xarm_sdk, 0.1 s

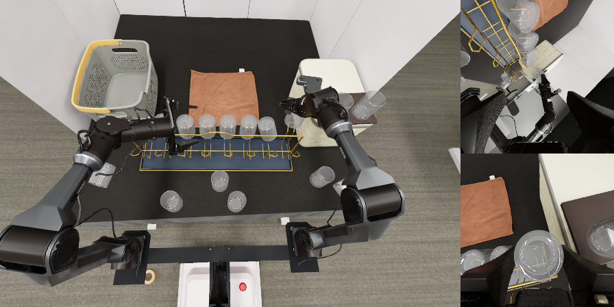R 426 -297 250, 50 -14 -86, -24 -97 2, 67. L 333 72 311, 34 -84 -42, 75 -2 66, 97. Camera 0 0 850, 40 -6 -92, -5 -100 4
right.set_servo_cartesian([425.6, -296.6, 249.7, 178.9, -31.0, -13.2])
right.set_gripper_position(571)
left.set_servo_cartesian([332.8, 71.9, 311.1, 122.6, 38.6, 44.0])
left.set_gripper_position(823)

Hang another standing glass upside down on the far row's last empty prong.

right.set_servo_cartesian([424.8, -296.8, 237.4, 179.1, -31.8, -13.3])
right.set_gripper_position(475)
left.set_servo_cartesian([332.9, 72.1, 310.9, 122.6, 38.6, 44.1])
left.set_gripper_position(830)
